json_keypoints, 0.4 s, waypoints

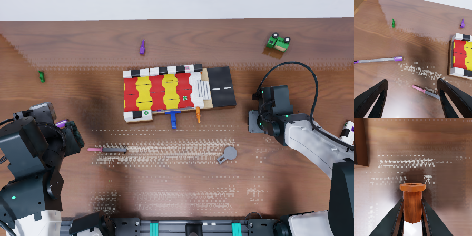R 341 -215 23, 42 0 -91, 1 -100 0, 21. L 245 337 213, 69 25 -68, 33 -94 -1, 68. Camera 54 30 794, 35 2 -93, 0 -100 -2
{"right": {"points": [290.3, -215.9, 132.0, 340.7, -194.8, 23.3, 341.3, -236.1, 23.4]}, "left": {"points": [162.4, 306.5, 294.5, 259.3, 295.7, 211.9, 230.0, 378.3, 213.2]}}

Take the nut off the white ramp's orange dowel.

{"right": {"points": [291.5, -214.1, 124.8, 341.8, -193.6, 16.0, 342.6, -233.0, 16.1]}, "left": {"points": [162.3, 306.6, 294.4, 259.1, 295.7, 211.8, 229.9, 378.2, 213.0]}}
